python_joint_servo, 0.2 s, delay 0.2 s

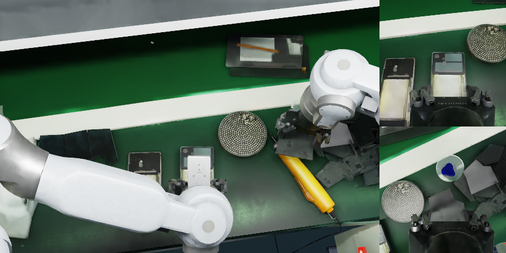R joints 4 30 -62 110 160 -15 75, 382 -253 80, 0 0 -100, -42 -91 0, 66. L joints -3 -71 86 -115 -128 -18 -76, 333 -26 30, 43 -6 -90, -13 -99 0, 77. Camera 92 23 1002, 36 -5 -93, -13 -99 0
right.servo_j([0.065, 0.524, -1.088, 1.912, 2.785, -0.261, 1.308])
right.gripper.move(0.066)
left.servo_j([-0.060, -1.245, 1.505, -2.008, -2.241, -0.315, -1.329])
left.gripper.move(0.077)

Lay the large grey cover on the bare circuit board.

right.servo_j([0.059, 0.591, -1.090, 1.917, 2.790, -0.196, 1.329])
right.gripper.move(0.054)
left.servo_j([-0.057, -1.279, 1.543, -1.975, -2.243, -0.378, -1.318])
left.gripper.move(0.062)
